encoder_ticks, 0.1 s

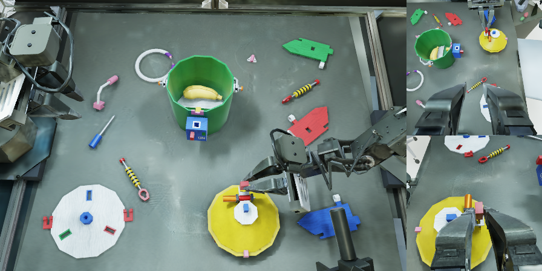R joints 27 -3 54 45 -27 -29, -124 -74 111, -9 86 -50, 100 9 -3, 9. L joints -30 -42 30 20 67 -33, -67 217 307, 0 -63 -78, -100 0 1, 25. Camera -374 3 836, 44 2 -90, 3 -100 -1
2350,2018,2662,2557,1736,1713,9,1706,1570,2393,2271,2811,1675,25

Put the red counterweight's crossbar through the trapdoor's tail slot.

2350,2020,2664,2553,1737,1715,0,1706,1570,2393,2271,2811,1675,26
